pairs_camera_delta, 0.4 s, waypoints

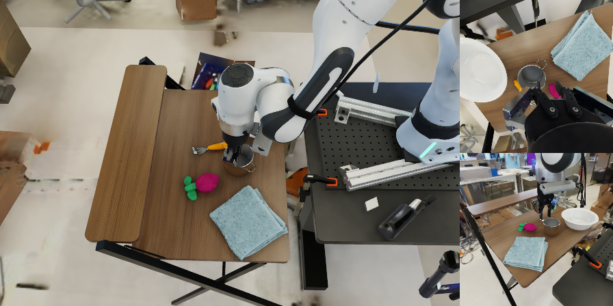R 16 13 1101, 0 53 85, -31 81 -50, 44. Camera 1057, 0 -53 -85

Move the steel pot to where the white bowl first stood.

position x=+0 y=+34 z=+55 rotation rx=+0.0 ry=+0.1 rz=+0.0 grip=-1
